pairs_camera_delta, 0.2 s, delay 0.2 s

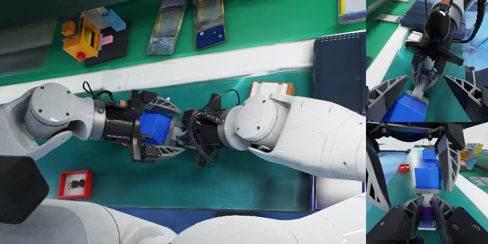R 2 24 927, -59 6 80, 26 -93 26, 18. L -13 18 885, 90 13 42, 7 90 -44, 78. Camera 817, -45 -36 -82

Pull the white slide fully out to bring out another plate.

R: grip=-18 | L: position x=+12 y=+4 z=+8 rotation rx=-0.1 ry=-1.5 rz=+0.6 grip=+1
